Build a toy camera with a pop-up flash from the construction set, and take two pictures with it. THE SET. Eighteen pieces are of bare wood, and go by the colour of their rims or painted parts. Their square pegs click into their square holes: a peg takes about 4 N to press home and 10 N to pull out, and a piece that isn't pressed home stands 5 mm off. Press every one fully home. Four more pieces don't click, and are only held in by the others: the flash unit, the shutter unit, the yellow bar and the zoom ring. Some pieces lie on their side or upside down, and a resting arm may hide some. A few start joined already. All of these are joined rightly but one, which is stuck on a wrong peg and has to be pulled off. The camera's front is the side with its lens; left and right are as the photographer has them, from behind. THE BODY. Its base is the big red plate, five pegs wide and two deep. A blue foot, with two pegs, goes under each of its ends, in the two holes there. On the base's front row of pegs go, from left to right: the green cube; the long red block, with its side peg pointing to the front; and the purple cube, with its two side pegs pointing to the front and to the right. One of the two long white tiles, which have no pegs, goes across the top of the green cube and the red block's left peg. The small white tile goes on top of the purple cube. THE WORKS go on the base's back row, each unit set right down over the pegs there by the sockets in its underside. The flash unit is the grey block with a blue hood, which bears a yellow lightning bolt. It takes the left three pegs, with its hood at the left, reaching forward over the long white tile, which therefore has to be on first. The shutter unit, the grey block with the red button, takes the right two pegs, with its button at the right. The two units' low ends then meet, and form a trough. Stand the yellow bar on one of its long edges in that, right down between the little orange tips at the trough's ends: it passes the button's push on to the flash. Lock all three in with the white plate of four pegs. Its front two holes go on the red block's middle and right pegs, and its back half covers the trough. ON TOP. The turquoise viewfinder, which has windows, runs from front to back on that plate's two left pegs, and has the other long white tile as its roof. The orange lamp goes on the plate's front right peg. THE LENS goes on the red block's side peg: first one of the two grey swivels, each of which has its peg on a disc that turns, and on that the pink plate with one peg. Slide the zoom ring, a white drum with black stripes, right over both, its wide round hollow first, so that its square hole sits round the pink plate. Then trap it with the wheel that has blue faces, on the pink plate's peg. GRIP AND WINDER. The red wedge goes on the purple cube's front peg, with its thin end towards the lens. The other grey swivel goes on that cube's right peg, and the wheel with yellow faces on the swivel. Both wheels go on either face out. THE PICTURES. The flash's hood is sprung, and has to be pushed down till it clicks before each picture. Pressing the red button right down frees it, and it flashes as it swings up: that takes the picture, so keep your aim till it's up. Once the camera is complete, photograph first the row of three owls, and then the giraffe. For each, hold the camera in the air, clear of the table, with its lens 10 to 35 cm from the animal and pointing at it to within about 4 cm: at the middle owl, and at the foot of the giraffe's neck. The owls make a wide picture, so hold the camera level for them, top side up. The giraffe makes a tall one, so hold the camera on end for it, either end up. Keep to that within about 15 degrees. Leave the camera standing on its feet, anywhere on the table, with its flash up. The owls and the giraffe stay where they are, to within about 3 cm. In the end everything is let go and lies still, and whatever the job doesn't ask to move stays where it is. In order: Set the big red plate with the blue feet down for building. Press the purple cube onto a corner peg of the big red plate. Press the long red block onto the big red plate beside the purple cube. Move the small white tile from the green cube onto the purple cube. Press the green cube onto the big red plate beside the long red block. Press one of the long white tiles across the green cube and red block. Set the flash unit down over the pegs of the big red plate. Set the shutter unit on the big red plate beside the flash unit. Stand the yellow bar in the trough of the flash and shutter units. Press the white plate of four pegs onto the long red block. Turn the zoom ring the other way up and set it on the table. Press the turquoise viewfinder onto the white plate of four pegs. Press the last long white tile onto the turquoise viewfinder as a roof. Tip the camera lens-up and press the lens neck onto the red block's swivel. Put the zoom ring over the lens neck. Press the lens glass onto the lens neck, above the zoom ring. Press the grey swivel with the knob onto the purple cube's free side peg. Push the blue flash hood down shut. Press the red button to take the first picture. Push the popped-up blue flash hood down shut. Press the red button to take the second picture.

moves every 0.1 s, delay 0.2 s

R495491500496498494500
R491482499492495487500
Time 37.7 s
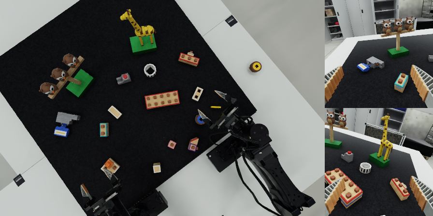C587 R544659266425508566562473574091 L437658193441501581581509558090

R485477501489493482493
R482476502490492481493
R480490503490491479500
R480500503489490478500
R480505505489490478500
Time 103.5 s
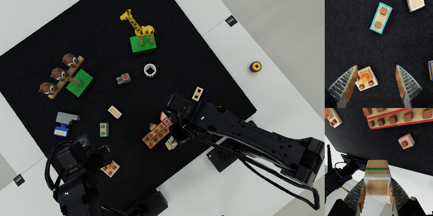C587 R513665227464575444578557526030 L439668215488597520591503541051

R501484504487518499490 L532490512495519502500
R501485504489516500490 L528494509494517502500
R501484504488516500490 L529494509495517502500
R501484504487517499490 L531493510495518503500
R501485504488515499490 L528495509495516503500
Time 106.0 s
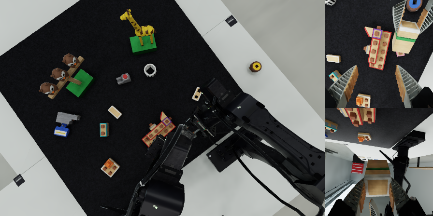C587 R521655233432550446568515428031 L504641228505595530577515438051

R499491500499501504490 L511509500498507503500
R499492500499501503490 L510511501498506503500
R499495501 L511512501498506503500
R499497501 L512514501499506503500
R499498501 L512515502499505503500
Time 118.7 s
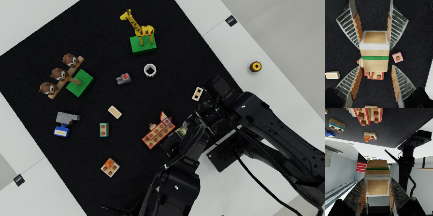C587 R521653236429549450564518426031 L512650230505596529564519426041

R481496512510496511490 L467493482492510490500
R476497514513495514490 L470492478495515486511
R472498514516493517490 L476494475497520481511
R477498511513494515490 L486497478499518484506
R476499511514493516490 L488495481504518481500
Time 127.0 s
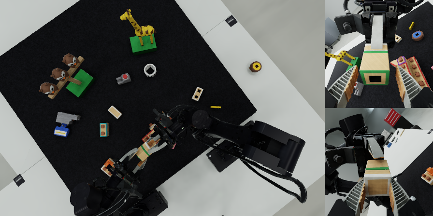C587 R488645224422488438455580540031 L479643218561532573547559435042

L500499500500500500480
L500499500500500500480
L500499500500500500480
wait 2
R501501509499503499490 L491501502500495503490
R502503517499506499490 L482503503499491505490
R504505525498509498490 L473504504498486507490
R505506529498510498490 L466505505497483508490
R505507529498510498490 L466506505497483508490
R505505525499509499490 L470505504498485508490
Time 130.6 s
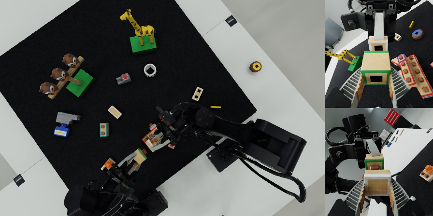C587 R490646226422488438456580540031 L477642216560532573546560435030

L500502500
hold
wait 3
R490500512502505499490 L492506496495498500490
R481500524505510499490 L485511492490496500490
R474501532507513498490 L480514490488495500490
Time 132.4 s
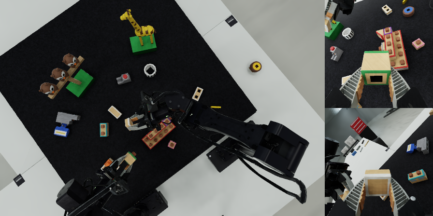C587 R471649245408513464480564574031 L466656210550558565560531426030

R499548511521503477490 L488521481475489502490
R504548509521500477490 L488521480474489502490
R508547506521498476490 L488520479474489503490
R512546505520496476490 L492513483481493502490
R515544503519494476490 L495506488487496502490
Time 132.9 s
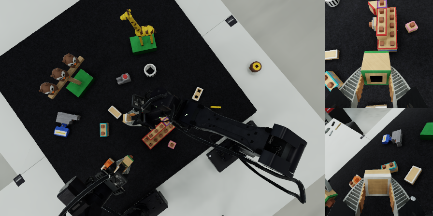C587 R468658249412540476495543590031 L462664205541575552569511429031

R518541502519492476490 L498501492493498501490
R521539500518491476490 L499499495495499501490
R524536499517490476490 L500498496496500501490
R526535498516488476490 L501498497497500501490
R529533498515487476490 L500498497
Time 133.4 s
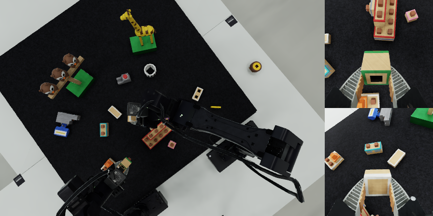C587 R472665250425564483495520598031 L460667202538581545573504432031

R531531497515486476490 L501499498
R533529496514485476490
R534527496513484476490
R535525497512483476490
R537523496511483476490
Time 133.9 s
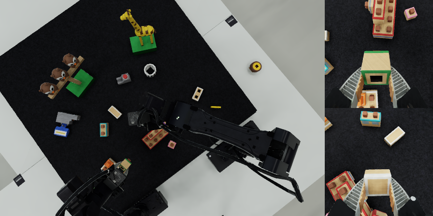C587 R480670250444582488481501598031 L460666201537582543573503432031

R538521496510482476490
R539520495509481476490
R540518496508481476490
R541518496507480475490
R540517496506481476490
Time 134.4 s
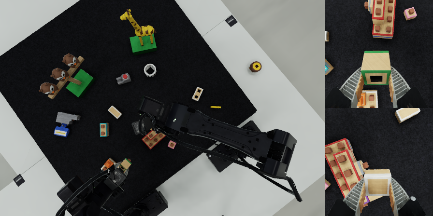C587 R489672249465594493460492591031 L460666201537582543573503432031

R536517496505483478490
R533517496503485480490
R526514496501490484490
R521515497500493487490
R517515497500495489490
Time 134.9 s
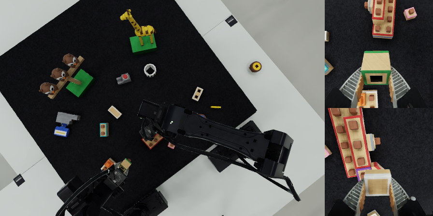C587 R498674249485599497441493580031 L460666201537582543573503432031

R516517496499495490490
R517519495499496489490
R519522495498496488490
R520523494498496488490
R519522494498497489490
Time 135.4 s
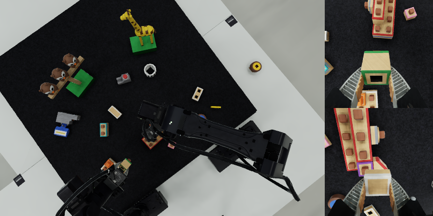C587 R500675249489599500435493576031 L460666201537582543573503432031

R517518494497498490490
R515516495497499491490
R514515495497500491490
R514515495497500491490
R514515495497501491490
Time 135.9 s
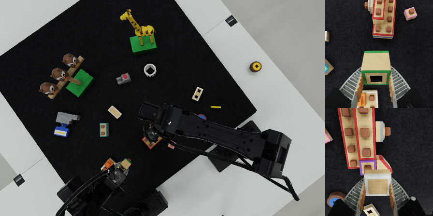C587 R501677249491600500433494574031 L460666201537582543573503432031

R513513495497501492490
R510508496498501495490
R505502498
R502500499
hold
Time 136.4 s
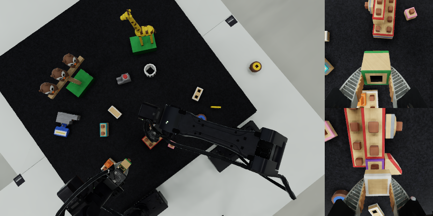C587 R505681248499600498432501574031 L460666201537582543573503432031

hold
hold
R499502499
R498505498501499500490
R498507497
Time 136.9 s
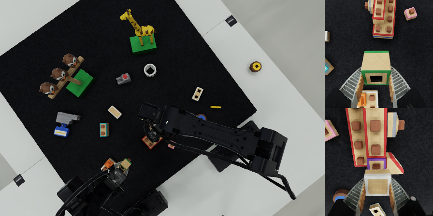C587 R505681248499600497433501574031 L460666201537582543573503432031

R496506498
R495508501
R495509502
R495508502
R496506502
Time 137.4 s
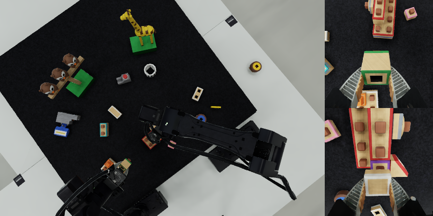C587 R505683246500600497432502573031 L460666201537582543573503432031

R495503503
R495502502
R496502502
R496502502
R497502502
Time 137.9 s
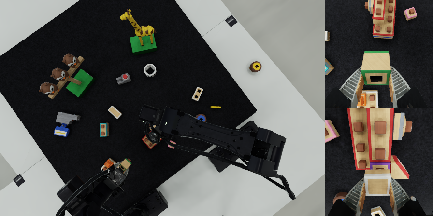C587 R505684246500600497432502573031 L460666201537582543573503432031

R498501501
hold
hold
hold
hold
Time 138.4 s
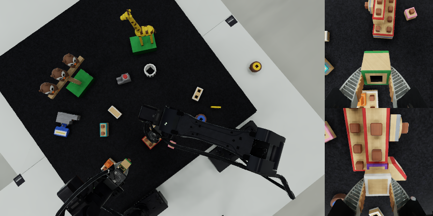C587 R504684247499600498432500573031 L460666201537582543573503432031

R500502500
R501504500499500499490
R501506500499500498490
R501506500
R501503500
R501501500
R500501500
R499502500501500502490
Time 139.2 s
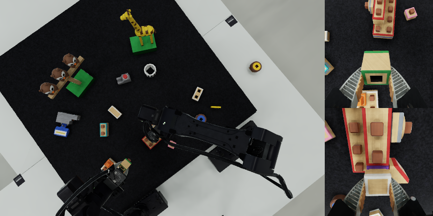C587 R504686247501600498432502573031 L460666201537582543573503432031

hold
hold
hold
hold
hold
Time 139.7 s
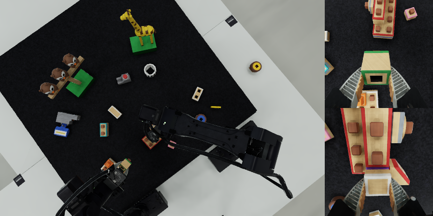C587 R504687247500600498432501573031 L460666201537582543573503432031

R500498500
R500498500
hold
hold
hold
